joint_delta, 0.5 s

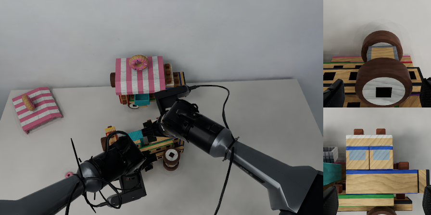R joints 47 104 -91 -16 61 38, 339 -11 182, 40 10 -91, 25 -97 1, 75. L joints -46 94 -64 13 58 112, 249 92 112, 21 6 -98, -24 97 1, 67. Camera 14 15 800, 54 -3 -84, -5 -100 0

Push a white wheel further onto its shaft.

R499472540476459517501 L508516517506466490501
